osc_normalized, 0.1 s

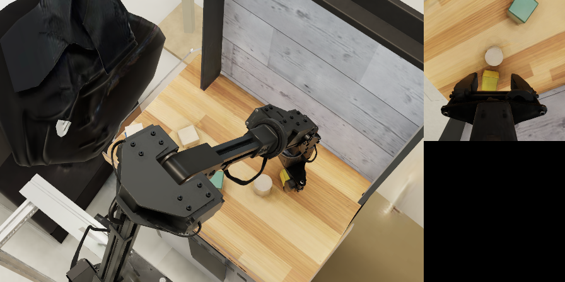R 318 -81 58, 0 -1 -100, 49 87 0, 51. Camera 11 -162 882, 31 22 -92, 58 -81 0

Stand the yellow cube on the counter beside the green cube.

[0.009, -0.014, -0.003, -0.003, 0.004, -0.037, -1.00]
